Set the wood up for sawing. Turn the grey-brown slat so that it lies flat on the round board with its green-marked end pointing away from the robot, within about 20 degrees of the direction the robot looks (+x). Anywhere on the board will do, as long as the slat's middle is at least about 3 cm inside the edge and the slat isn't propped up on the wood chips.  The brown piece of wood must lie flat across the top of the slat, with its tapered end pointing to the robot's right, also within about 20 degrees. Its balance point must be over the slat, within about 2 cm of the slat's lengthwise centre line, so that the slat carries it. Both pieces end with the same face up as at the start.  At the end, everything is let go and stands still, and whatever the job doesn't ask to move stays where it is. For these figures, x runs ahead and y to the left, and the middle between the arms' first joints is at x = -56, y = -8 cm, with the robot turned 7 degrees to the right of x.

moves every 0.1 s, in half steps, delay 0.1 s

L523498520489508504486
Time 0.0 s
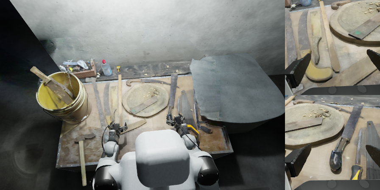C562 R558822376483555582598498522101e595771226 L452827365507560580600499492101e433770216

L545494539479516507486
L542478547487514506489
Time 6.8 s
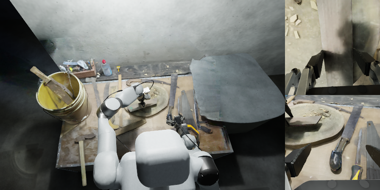C562 R558822376483555582598498522101e595771226 L500844407512599502527499404056e449717342

L471494494502536502490
L473496494502536502490
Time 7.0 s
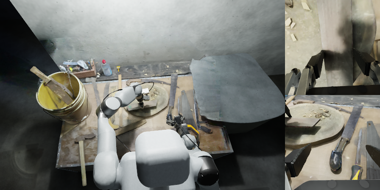C562 R558822376483555582598498522101e595771226 L498844406512599501513499401056e449715342

L473496494500536502490e484502498
L476496497500536502490e484508496
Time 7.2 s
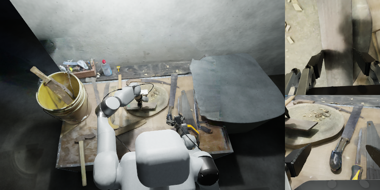C562 R558822376483555582598498522101e595771226 L495844404511599498495499400056e448715342

L484496496500534498490
L484496496500536498490
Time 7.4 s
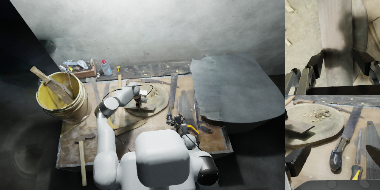C562 R558822376483555582598498522101e595771226 L494844403512599497482499402056e447715342

L478496497502536500490
L478496501502534502490
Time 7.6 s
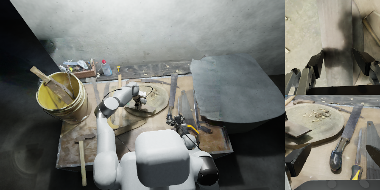C562 R558822376483555582598498522101e595771226 L493844402512599495471499404056e447715342

L482494499502536502490e496508497
L486496502502536502490e494512497
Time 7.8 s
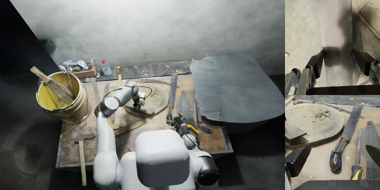C562 R558822376483555582598498522101e595771226 L490844402509599494454499411056e447715342

L494496497500534498490
L490496501500536500490
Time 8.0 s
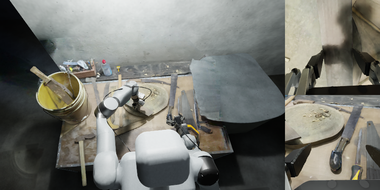C562 R558822376483555582598498522101e595771226 L489844401510599492443499418056e447716342

L490496502500536500490
L489496504502536502490
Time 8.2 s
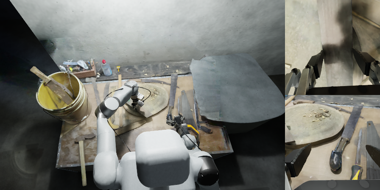C562 R558822376483555582598498522101e595771226 L489844400509599491435499424056e448716342

L488498502502536502490e500512498
L495500503502536500490e503520496
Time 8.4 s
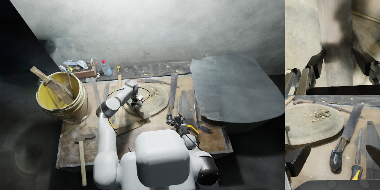C562 R558822376483555582598498522101e595771226 L487844400507599490424499434056e449717342

L502504502500534498490
L497514504502530500490
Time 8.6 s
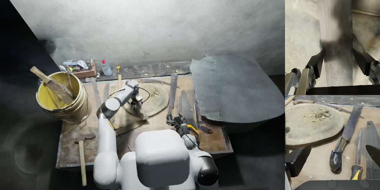C562 R558822376483555582598498522101e595771226 L487844400506599489416499445056e449719342

L499520506502524500490
L495520503500520500490e517532492
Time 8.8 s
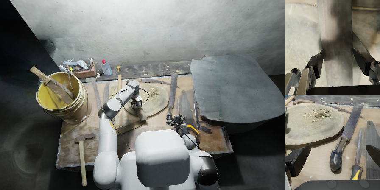C562 R558822376483555582598498522101e595771226 L488846399505599489410500457056e452721341

L495514507502514502490e511528494
L503512507
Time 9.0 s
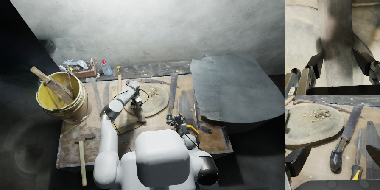C562 R558822376483555582598498522101e595771226 L486848400504599489408499462056e453723341

L505510505
L499512504
